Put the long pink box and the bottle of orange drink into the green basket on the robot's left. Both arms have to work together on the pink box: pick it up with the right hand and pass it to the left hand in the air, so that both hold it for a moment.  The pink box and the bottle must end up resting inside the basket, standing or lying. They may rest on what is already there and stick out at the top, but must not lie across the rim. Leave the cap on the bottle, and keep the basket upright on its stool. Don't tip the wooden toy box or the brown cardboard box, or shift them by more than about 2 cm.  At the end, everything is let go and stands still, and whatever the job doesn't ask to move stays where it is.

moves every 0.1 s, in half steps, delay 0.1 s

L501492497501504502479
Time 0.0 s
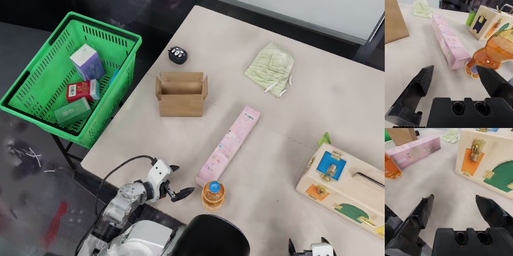C564 R575750291496549587600497506079e552726213 L496749333580542542555477420079e440729273

L503484494502508503479
L506460487505518509487
L512442481507524512500
L519426473510532517500
L522418466510536517500
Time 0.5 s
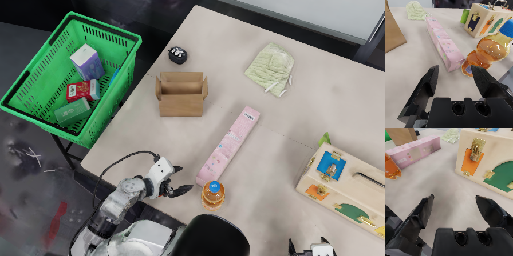C564 R575750291496549587600497506079e552726213 L497742331581547535547484413059e437725278

L528422461509538520500e471434574
L532428459509538520500e479424579
L534438459508534518500
L534444462506530515500
L523462473503520510500
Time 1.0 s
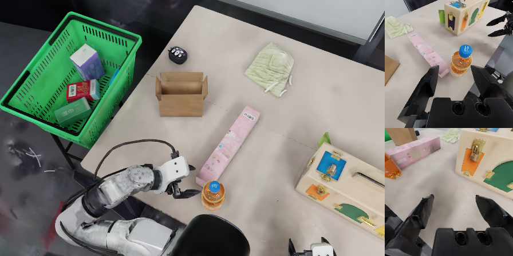C564 R575750291496549587600497506079e552726213 L504727322580558516520499402059e432711293

L515472482500512504500
L508484498
L502488503
L501492509
L501492509
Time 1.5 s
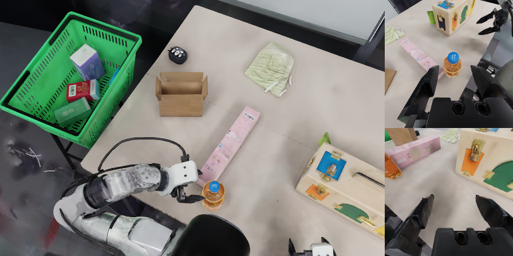C564 R575750291496549587600497506079e552726213 L507723318579561509511500401059e433704298

L501494509
L500494507
L500494507
L500494507
L500494507
L500494507
L500494507
L500494507
L500494507
L500496504
L499498503
L501498502
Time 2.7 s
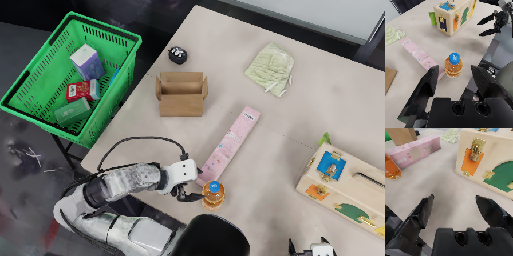C564 R575750291496549587600497506079e552726213 L507723319579560510513500401059e433704298

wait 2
L505502501
L511506503
L522516501
L531524501
L537530500
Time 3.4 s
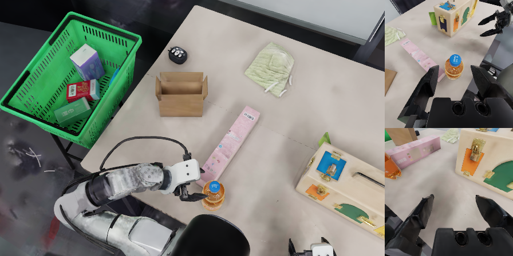C564 R575750291496549587600497506079e552726213 L509724319579560510513500401059e433703300

L539532500
L531526501
L521520500
L510510501497500499488
L505504501500500500488e505484504
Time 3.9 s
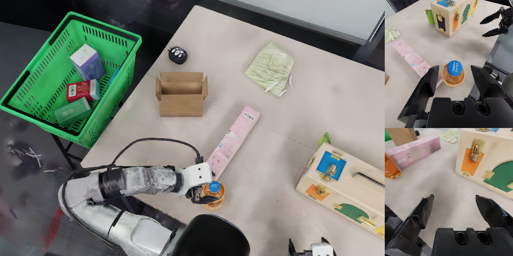C564 R575750291496549587600497506079e552726213 L515729319579561509512499401056e436697305

L503502501502500499492
L502500499
hold
hold
hold
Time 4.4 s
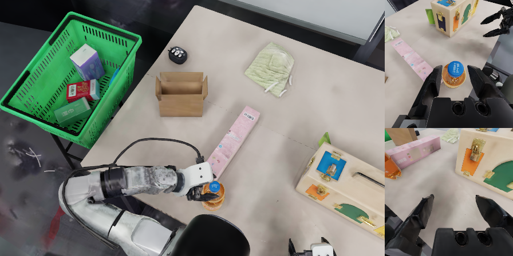C564 R575750291496549587600497506079e552726213 L516729320579561510513499401046e436696305

L500498500503502501460
L500498500501502502460
L500500500501500502468
L500500500500500500474
L501500497500500500474
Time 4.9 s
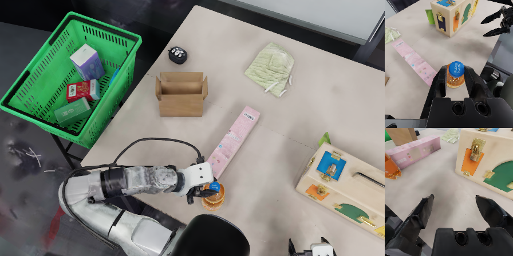C564 R575750291496549587600497506079e552726213 L516729320579561510512500401027e436695305

L500500500500500500474
hold
hold
L500494500
L500486500
L498474513501496497490
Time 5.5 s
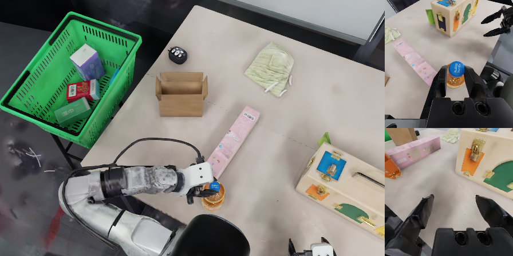C564 R575750291496549587600497506079e552726213 L516729320578561510512500401027e436696305

L496460525503492494490
L494448550507484489490
L489444564509478488490
L492452558507480489490
L490456559509480488490
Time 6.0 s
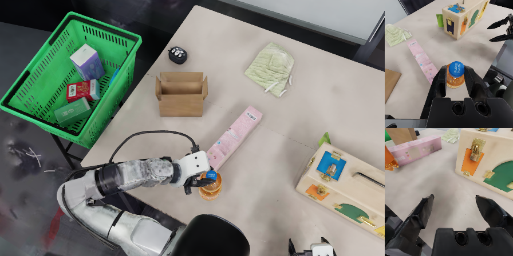C564 R575750291496549587600497506079e552726213 L513723327578559518521502402027e436697304

L487458565511478487490
L481454580514472485490
L477452585516470484490
L473452585516470484490
L470450584516472484490
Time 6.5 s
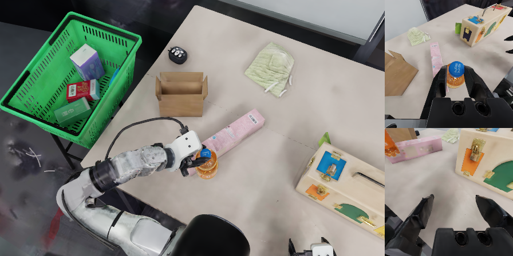C564 R575750291496549587600497506079e552726213 L509717340578553534538504408027e435698304

L465448583517472486490
L464446581519472485490
L460444579518472483490
L458442575518472483490
L454442573518472483490
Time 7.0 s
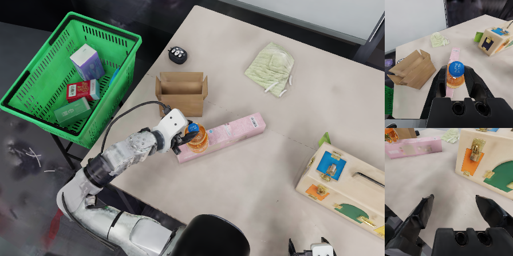C564 R575750291496549587600497506079e552726213 L501712356572545553557506418027e435699304

Re507492496 L454442568519474485490
Re507492496 L451440567521472484490
L449438564522472485490
L445438562521474484490
L442438559520474486490
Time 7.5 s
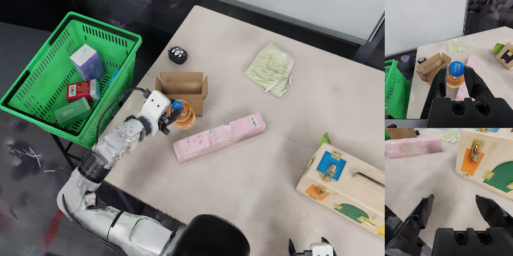C564 R575750291497549587600496506079e553725213 L490706369562536570573506432027e435700304

L440438556520474486490
L440436553522474485490
R500490500498502501500 L438434549522474485490
R500480500496506500500 L436434549522474485490
R492464507490510503500 L431440544521474488490
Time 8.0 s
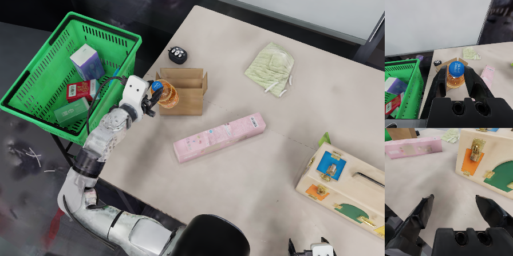C564 R575749291497550587600497506079e554725214 L476700381549527583586503448027e435700304

R486454515488514503500 L432438542521474488490
R468460532486516504500 L431440537520474491490
R452476541482518506500 L430442536520474491490
R441498546482514506500e544548613 L426444531519472493490
R435522540478508506500e529534606 L424446528518470494490
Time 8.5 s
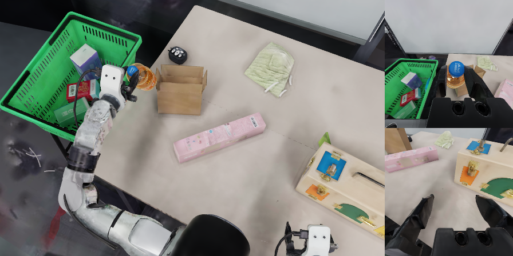C564 R571738300507553585600498493079e562729225 L460695389532519593595500468027e436700305

R432530539481504507500 L422448522514468496490
R430522550486502508500 L422450517515466498490
R431520552488502507500 L421454511513466499490
R433518555488504507500e519490570 L420454505512464500490
R434516557490506506500e511492575 L420460502510464501490
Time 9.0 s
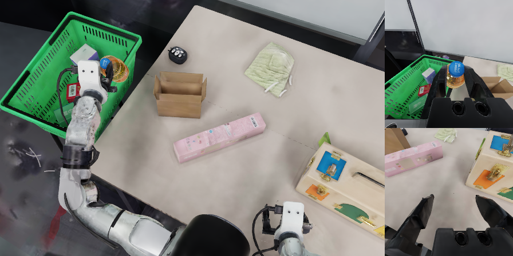C564 R558741311510561579599499488079e566733245 L441693393507517598600499493027e436699305

R435516556489506504500 L421470499505464501490
R435516559490506506500 L426492499500466500490
R438514557490506503500 L430502499497468499490
R443512558491508501500 L443518501495474499490
R447510561492510498500e468488576 L450528501491478496490
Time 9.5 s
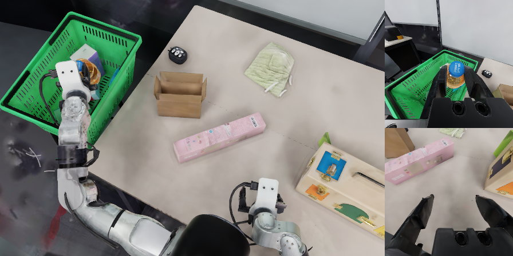C564 R544744323511567574599502484079e564733262 L423697393481523595598498520027e436698306

R448508562494510497500e466482573 L459536501490480494490
R448508562494510497500 L463542500490480494490
R444506563495508499500 L465544499488480495490
R446504563495508499500 L466548497487482494490
R446504563495508499500 L464550493485480495490
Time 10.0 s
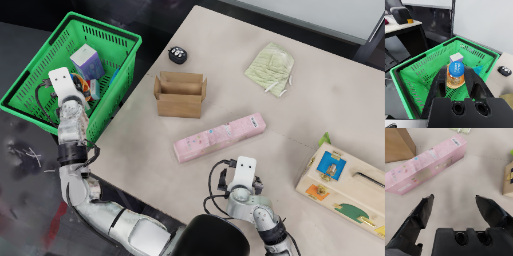C564 R533746336516571568597501477079e555730277 L414711392467537587593497536027e438699308

R446504566496508498500 L465554488484480496490
R454502557498508497500 L467554487482480497490
R464500546498506497500 L469548486485482497490
R478496529 L473526490491486501490
R488492519 L476520491492488502490
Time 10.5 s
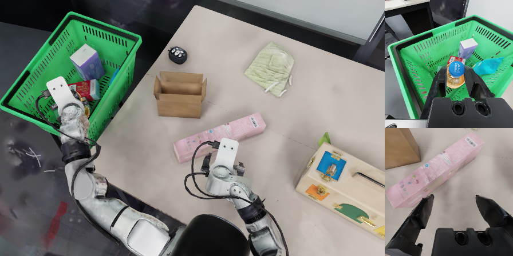C564 R523748347519575563596500471079e545725286 L408727388459552575587496550027e440702311

R491488512 L480512493495490503490
R490484510506498499500 L483512494495490503490
R490482510506498499500 L483508494495492503490
R489482509508498498500 L487496498498494504490
R489482509507496496500 L488492500
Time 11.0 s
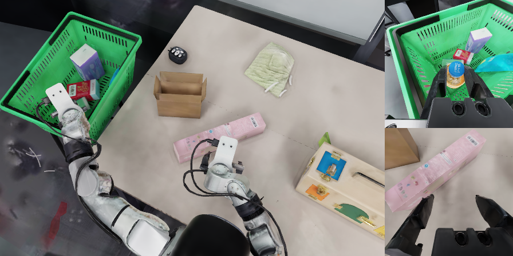C564 R523749348520576562595500469079e544724287 L405734386455559567582498557027e442704314

R489482509507496496500 L488492500500498504490
R488484507505496497500 L489492502500498504490
R488484507505496497500 L488492500500496504490
R489482509505496497500 L489492502500496504490
R491482508507496496500 L492488502
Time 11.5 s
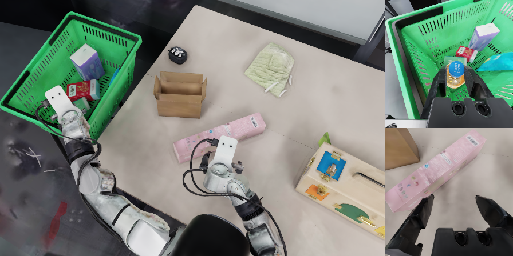C564 R523749348521576562595500469079e544724287 L403737384454562564580499559027e444704315

R488482507506494499500 L490484503
R488484507506494499500 L491480505504500507490
R490484506506496499500 L496476509505502504490
R491484508505496497500 L496476509504502507490
R491484508505496497500 L494476506504502507490
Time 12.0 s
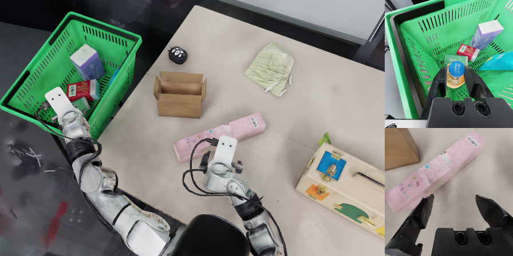C564 R523749348520576562595500469079e544724287 L403739384453563562580499561027e444704316

R492486507505496497500 L494476506504500507490
R490484506505496497500 L495474507506502506490
R490484506506496499500 L496472509507502505490
R490484506506496499500 L496474509507502505490
R490484506506496499500 L496472509507502505490
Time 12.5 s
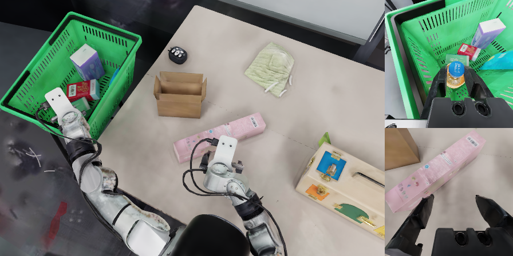C564 R523749348521576562595500469079e544723287 L403739383453563561580501561027e444704316

R490484506505496497500 L497472511507502505490
R491484508505496497500 L497472511507502505490
R490484506505496497500 L497472511506500506490
R490484506506496499500 L496472509506500506490
R490484506506496499500 L495474507506500506490
R490484506506496499500 L492476507504502507490
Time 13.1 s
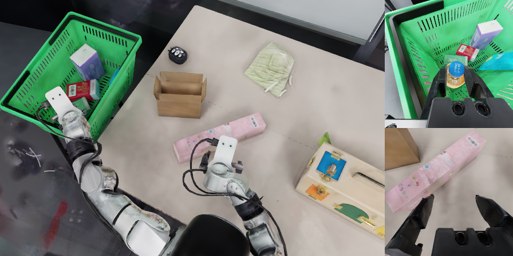C564 R523749348520576562595500469079e544724287 L403739384453563562580500561027e445704316

R491484508505496497500 L496474509506502506490
R491484508505496497500 L496474509506502506490
R491486508505496497500 L494476506504502507490
R490484506505496497500 L495474507506502506490
R490484506506496499500 L496474509506502506490
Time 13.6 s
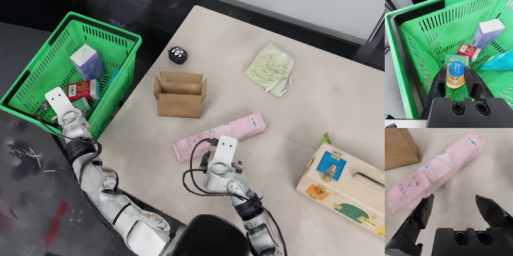C564 R523749348521576562595500469079e544724287 L403739384453563561580500561027e445704316

R490484506506496499500 L496472509507502505490
R490484506506496499500 L496472509507502505490
R491484508505496497500 L496474509506502506490
R491484508505496497500 L497472511507500505490
R491484508505496497500 L496472509507500505490
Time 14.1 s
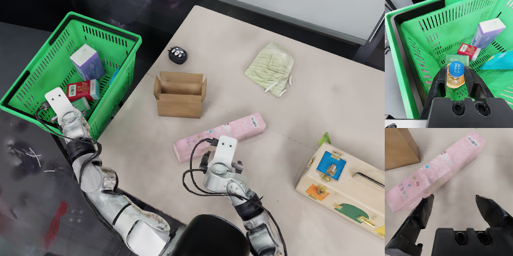C564 R523749348520576562595500469079e544724287 L403739384453563562580500560027e444704316

R490484506506496499500 L495474507506502506490
R490484506506496499500 L496474509506502506490
R491486505505496497500 L497472511507502505490
R494488506 L496474509507502505490
R496490505 L495474507506502506490
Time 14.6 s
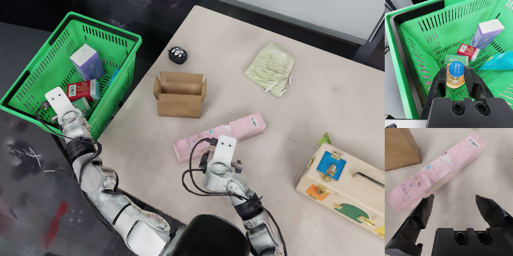C564 R522749348520575563595500469079e544723287 L403739384453563561580500560027e445704316

R493490504 L496472509506502506490
R495490503 L497472511507502505490
R495490503 L496472509507500505490
R493490504 L495474507506500506490
R493490504 L496472509506500506490
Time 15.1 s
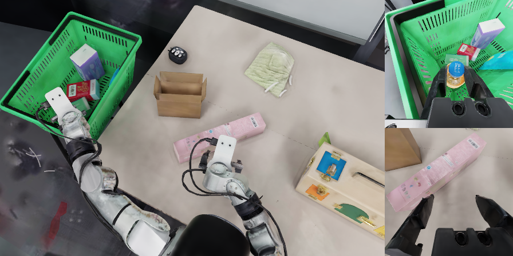C564 R522748348520575563595500470079e544723288 L403739384453563561580501560027e444704316

R493490504 L497472511507502505490
R493490504 L496474509507502505490
R493490504 L495476507506502506490
R495492503 L496474509506502506490
R497494502 L497472511507502505490
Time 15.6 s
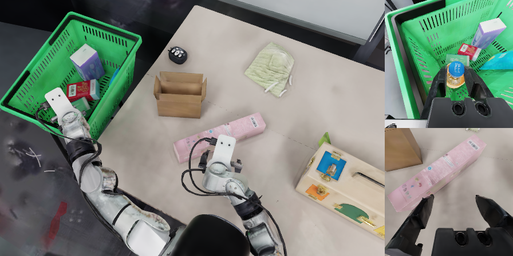C564 R522748349520575563595499470079e543723288 L403739384453563561580501561027e444704316

L496472509507502505490
L495474507506500506490
L496472509506502506490
L497472511507502505490
L496474509507502505490
